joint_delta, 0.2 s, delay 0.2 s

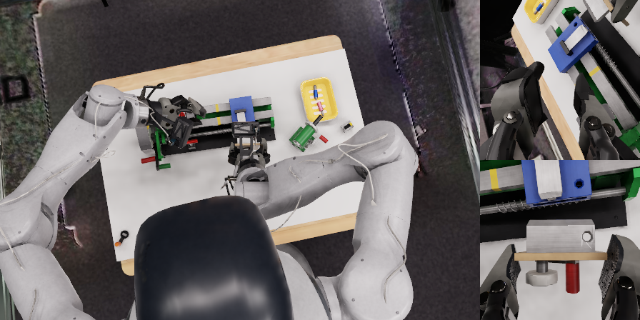R joints -10 -62 -36 -109 82 50 -66, 375 -117 101, 66 -6 -75, -16 -98 -6, 76. L joints 18 -63 -3 -63 106 -30 46, 453 -7 213, -9 -84 -53, -63 46 -62, 25. Camera 155 -49 1361, 14 -3 -99, -20 -98 0

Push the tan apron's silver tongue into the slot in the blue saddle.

R511433388561457451500459
